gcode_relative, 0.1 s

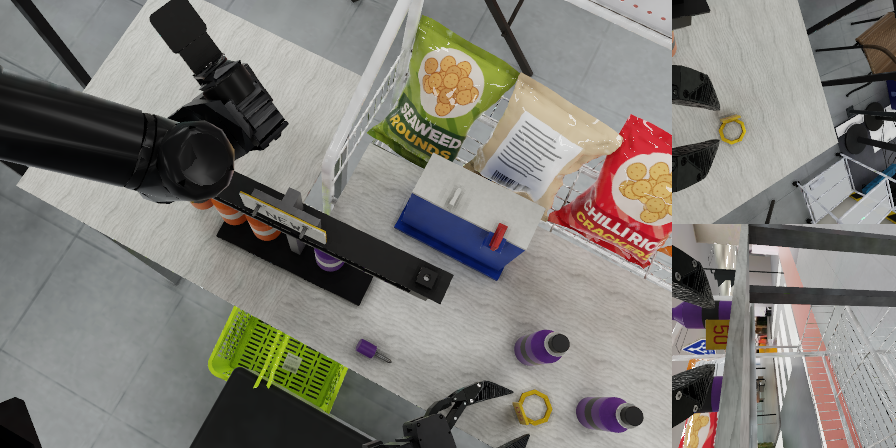R 304 -216 44, 68 -68 -25, 71 71 0, 60. L 500 362 171, 31 47 -83, 90 -43 10, 33. Camera 208 27 975, 23 12 -96, 46 -89 0

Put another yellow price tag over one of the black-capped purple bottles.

T1 G91 G1 X0.8 Y-1.5 Z-0.8 A-0.1 B0.2 C0.3 S25.1
T2 G91 G1 X0.0 Y0.0 Z0.0 A0.0 B0.0 C0.0 S32.1
